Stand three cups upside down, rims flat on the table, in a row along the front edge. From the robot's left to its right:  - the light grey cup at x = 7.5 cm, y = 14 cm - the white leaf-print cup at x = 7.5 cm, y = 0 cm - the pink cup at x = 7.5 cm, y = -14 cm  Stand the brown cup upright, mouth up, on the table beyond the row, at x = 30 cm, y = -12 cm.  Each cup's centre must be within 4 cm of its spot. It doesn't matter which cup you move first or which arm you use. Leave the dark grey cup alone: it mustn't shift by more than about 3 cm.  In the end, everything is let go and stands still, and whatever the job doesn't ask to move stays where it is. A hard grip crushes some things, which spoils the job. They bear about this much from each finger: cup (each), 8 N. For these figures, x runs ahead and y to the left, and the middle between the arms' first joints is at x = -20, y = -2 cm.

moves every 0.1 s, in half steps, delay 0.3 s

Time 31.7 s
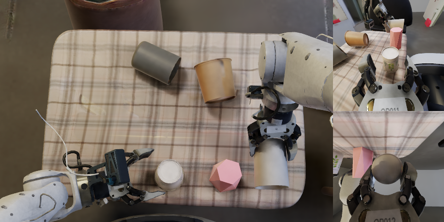C575 R555772296499583444600500498074e573658288 L496768288596513524524500403086e405698235

hold
hold
hold
hold
R482478497504496504500 L474488499
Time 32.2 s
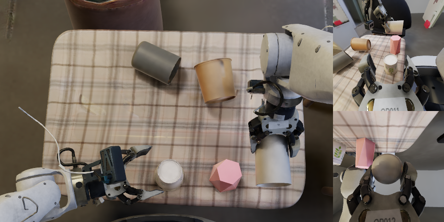C575 R555765296498583445600501499074e576650288 L496759288597512523524500403086e398694231

R464458496508494508500 L446476501
R446450499513490511500 L434474506
R438454497515488511500 L444476503
R434456496517488511500 L448478501
R456470496511492509500e512476495 L464486500
R456472496511492509500e514482495 L468488502
R446468495513490511500 L464482500
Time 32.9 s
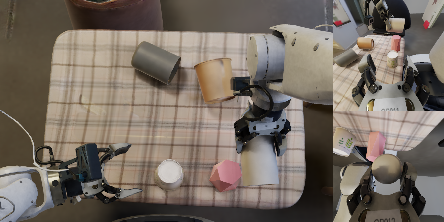C575 R544756295496588453599508506074e577640287 L484754288597512523523500403086e392688230

R430458494515486513500 L452482503
R456472496510492507500 L468488502
R456472496510492507500 L472494502
R446468497515490509500 L468494502
R432460496517486513500e506484496 L458496502
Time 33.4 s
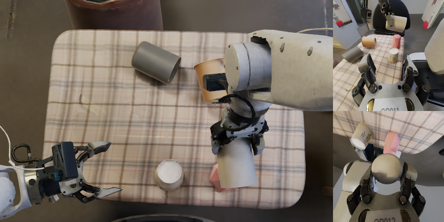C575 R531749295491592463597516516074e579633286 L475750288597512523523500403086e387683229

R454472495511490509500e508494496 L470500502
R450476495511492509500 L472508502
R440476495517490511500 L466512502
R432472494517486513500 L462516502
R433492492517486513500 L462518502
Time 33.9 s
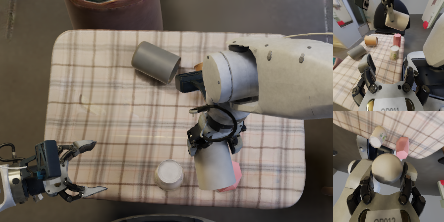C575 R519742294486595473594521526074e579630285 L468749289597511523523500403086e385680229

R430510494521484515500e488528509 L462518502
R443516489515486511500e491532511 L470516504
R441522487513488513500 L472514504
R438530493521484515500 L468516502
R451524487515486511500 L474514501
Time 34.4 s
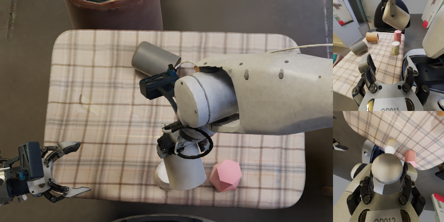C575 R503740294478597487588526540074e576630286 L460752289597511523523500403086e385681230

R451524487515486513500 L474514501
R440528495521484519500 L472514502
R439530485523480519500e482546507 L466516504
R445532485523480517500e484548505 L468514504
R447528485521482519500 L472514502
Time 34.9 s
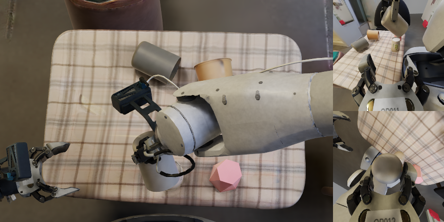C575 R491745294469595499580527553074e572636288 L454755289597511523523500403086e386681231

R449526489523480519500 L474514501
R459526490523480517500 L476512501
R461524490523480517500 L476512503
R465524492525482517500 L484508503
R467524490523482517500 L494504502
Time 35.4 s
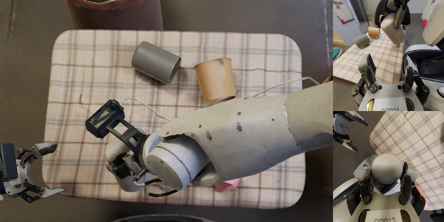C575 R475752293450585514563525574074e567647289 L446758289597511523523500403086e388683233

R471522490523482517500e492540496
R476518493523482517500e494538496
R488514495513490509500
R492516496510490507500
R486512497515488511500
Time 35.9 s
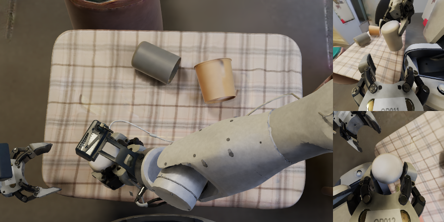C575 R466756292434571522546515588074e563655289 L444759289597512523524500403086e388684234

R492516494515488511500
R496512494508492506500
R498512496508492506500
R496512496513490509500
R500518496515490509500
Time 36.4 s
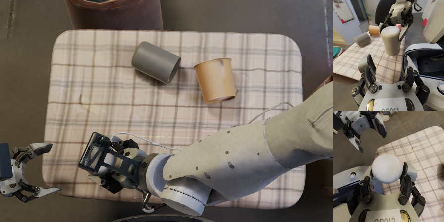C575 R463759292425562524537508593074e561660288 L444759289597512523523500403086e388684234

R502516496510492507500
R502510496504496504500
R502504498
hold
hold
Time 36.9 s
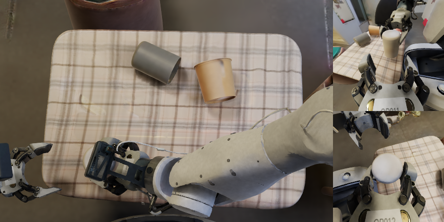C575 R462761292420554525530501595074e560664287 L444759289597512523523500403086e388684234

hold
R500514496
R500528496500498498500
R500540492
R500540492
R500536492
R500528496
